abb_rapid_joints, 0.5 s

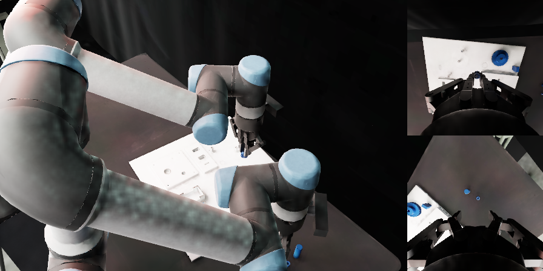R joints -215 -84 123 -129 -90 17, 444 -398 108, 0 -1 -100, -78 -62 1, 70. L joints -223 -54 81 -116 -90 -38, 597 -136 105, -1 0 -100, -9 -100 0, 13. Camera 15 -612 967, 45 51 -74, 75 -66 0
T_ROB_R: MoveAbsJ [-214.9,-83.9,123.2,-129.4,-90.4,16.6], vmax, fine, tool0;
T_ROB_R: g_MoveTo 70.0;
T_ROB_L: MoveAbsJ [-223.5,-54.3,80.6,-116.0,-90.3,-38.3], vmax, fine, tool0;
T_ROB_L: g_MoveTo 13.5;

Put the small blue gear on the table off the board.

T_ROB_R: MoveAbsJ [-214.8,-83.9,123.2,-129.4,-90.4,16.6], vmax, fine, tool0;
T_ROB_L: MoveAbsJ [-218.3,-58.3,87.3,-118.9,-90.3,-33.1], vmax, fine, tool0;
T_ROB_L: g_MoveTo 0.0;
